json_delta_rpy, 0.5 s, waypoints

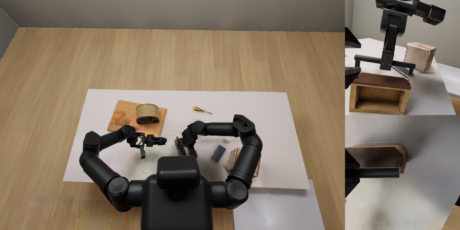R 300 -26 147, -8 28 -95, -29 91 30, 14. L 326 86 186, 2 -96 -28, -25 26 -93, 29. Camera 6 3 1375, 40 2 -92, 1 -100 -2

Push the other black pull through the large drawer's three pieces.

{"right": {"position": {"x": 0.0, "y": -0.7, "z": -14.2}, "rotation": {"roll": -0.1, "pitch": -0.1, "yaw": 0.1}, "grip": 0.00}, "left": {"position": {"x": 0.1, "y": 0.0, "z": 0.0}}}
